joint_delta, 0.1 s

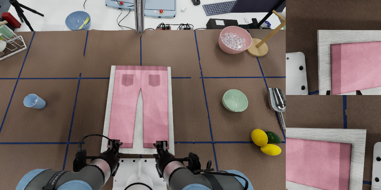R joints -7 -71 127 -90 64 181, 169 -72 151, 34 23 -91, -94 4 -34, 45. L joints 5 -111 -127 -88 -66 -177, 175 87 152, 33 -19 -93, 94 -3 34, 45. Camera 193 -18 797, 34 0 -94, -1 -100 0

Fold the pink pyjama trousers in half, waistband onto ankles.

R504501505495503498499 L494498495505496503499
